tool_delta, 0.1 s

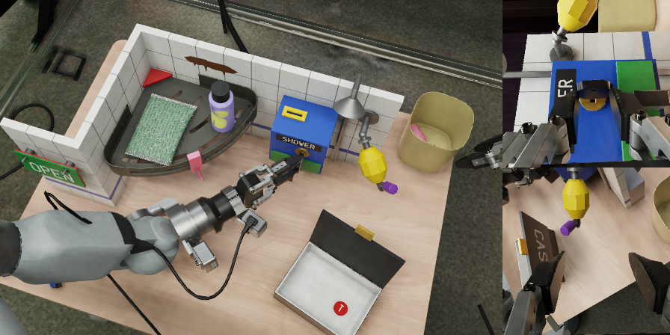R 337 729 365, -54 83 15, 70 35 62, 59. L 82 856 415, 84 -3 53, 5 100 -2, 26. Camera 994, 0 90 43, 100 0 0

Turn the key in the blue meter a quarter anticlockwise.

R500500500500500500501 L501499499499501501513
